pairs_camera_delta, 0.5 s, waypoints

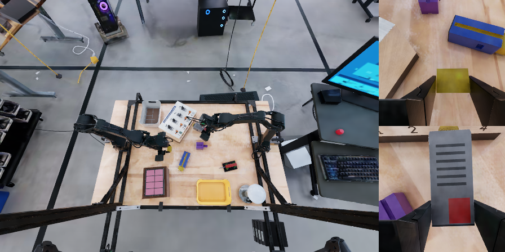R 110 31 1057, -30 23 92, 49 -79 36, 44. L -133 148 1002, 60 33 73, -2 92 -40, 35. Camera 1054, 0 -40 -91

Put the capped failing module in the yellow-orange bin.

R: position x=+2 y=-7 z=-24 rotation rx=+0.2 ry=+0.1 rz=+0.4 grip=-14 | L: position x=+0 y=+0 z=+0 rotation rx=+0.0 ry=+0.0 rz=+0.1 grip=-14
